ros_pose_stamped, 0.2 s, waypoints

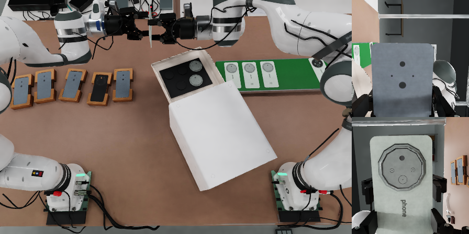R 525 110 402, -2 100 0, 0 0 -100, 73. L 556 112 402, 2 -100 0, 0 0 100, 89. Camera -76 3 1047, 35 2 -94, -1 -100 -2
right_pose: {position: {x: 0.5254, y: 0.1104, z: 0.4021}, orientation: {x: -0.709, y: -0.004, z: 0.007, w: 0.706}}
right_gripper: {position: 0.0732}
left_pose: {position: {x: 0.5557, y: 0.1119, z: 0.4024}, orientation: {x: 0.706, y: 0.008, z: 0.008, w: 0.708}}
left_gripper: {position: 0.0894}

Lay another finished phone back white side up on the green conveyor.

right_pose: {position: {x: 0.5252, y: 0.0836, z: 0.3988}, orientation: {x: -0.719, y: -0.004, z: 0.008, w: 0.695}}
right_gripper: {position: 0.0634}
left_pose: {position: {x: 0.5533, y: 0.1107, z: 0.4016}, orientation: {x: 0.714, y: 0.000, z: 0.004, w: 0.701}}
